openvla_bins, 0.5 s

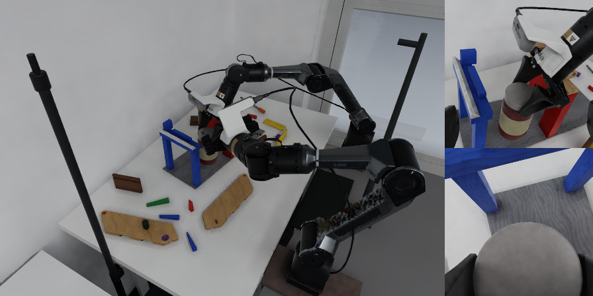R -48 -45 1049, -42 86 31, -59 -51 63, 66. L -4 -51 828, -37 -34 87, 88 -43 20, 88. Camera 775, 0 -78 -63

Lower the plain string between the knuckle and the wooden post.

128 129 129 128 128 128 69 128 128 128 128 128 128 255
